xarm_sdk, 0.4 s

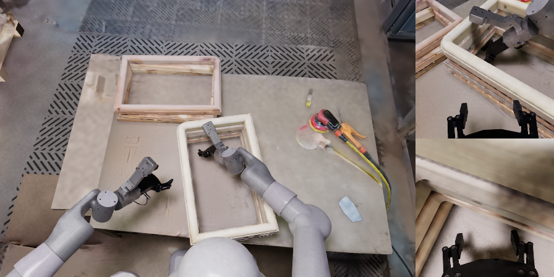R 593 54 51, 53 39 -76, 59 -81 0, 71. L 392 210 251, 61 -52 -60, -65 -76 0, 70. Camera 64 34 1314, 41 2 -91, 5 -100 0
right.set_servo_cartesian([592.5, 54.1, 51.1, -179.9, -40.7, 36.2])
right.set_gripper_position(850)
left.set_servo_cartesian([392.2, 210.0, 251.3, -180.0, -53.1, -40.6])
left.set_gripper_position(837)

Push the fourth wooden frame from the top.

right.set_servo_cartesian([593.4, 56.1, 64.2, -179.9, -42.1, 35.6])
left.set_servo_cartesian([392.3, 210.1, 251.3, -179.9, -53.1, -40.6])
left.set_gripper_position(850)
